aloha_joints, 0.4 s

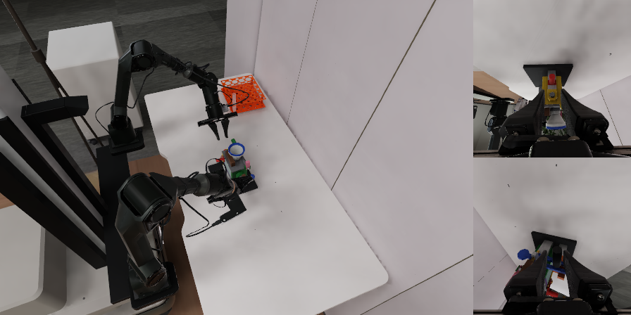R joints 23 96 -47 25 21 88, 317 -125 98, 32 34 -88, -94 -2 -34, 29. L joints -6 113 -69 -49 57 -65, 361 132 110, 1 -64 -77, 100 2 0, 28. Camera 134 -627 959, 22 58 -78, 93 -36 0
[-0.102, 1.974, -1.213, -0.859, 0.992, -1.130, 0.28, 0.406, 1.676, -0.824, 0.443, 0.364, 1.539, 0.29]

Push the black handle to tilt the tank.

[-0.102, 1.974, -1.213, -0.859, 0.992, -1.130, 0.29, 0.418, 1.691, -0.814, 0.462, 0.338, 1.522, 0.30]
